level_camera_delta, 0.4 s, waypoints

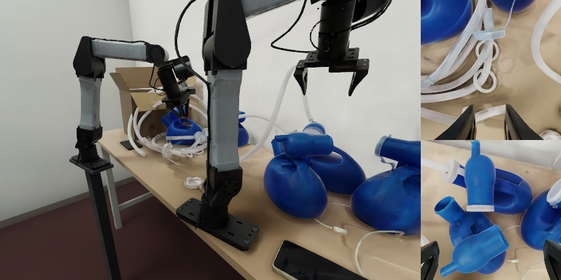R 298 25 502, 27 89 38, 83 -1 -56, 98. L -114 140 778, 27 91 31, 84 -7 -53, 28. Camera 333, 0 30 95, 100 0 0

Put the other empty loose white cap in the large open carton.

R500500500 L588576369506548505501
